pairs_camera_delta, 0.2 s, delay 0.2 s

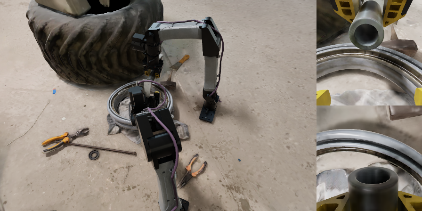R -28 -158 995, -3 65 76, 97 22 -14, 34. L -49 -63 933, 19 -51 84, 98 12 -15, 72. Camera 799, 0 -65 -76

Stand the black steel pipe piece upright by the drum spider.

R: grip=-34 | L: position x=-4 y=-25 z=-8 rotation rx=+6.7 ry=+0.4 rz=+4.7 grip=+1
